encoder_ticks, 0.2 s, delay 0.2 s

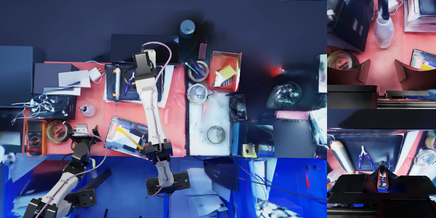R joints 1 130 133 -75 3 12, 474 -222 146, 30 -4 -95, -19 -98 -2, 18. L joints -31 88 23 35 -22 -10, 334 97 36, 88 -9 -47, -12 -99 -4, 79. Camera 269 -254 1273, 7 -1 -100, -18 -98 0
2059,3532,3564,1191,2078,2181,18,1694,3055,2311,2448,1795,1940,79

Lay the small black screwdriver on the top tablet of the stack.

2072,3628,3650,1156,2091,2201,0,1694,3152,2283,2716,1774,1968,78
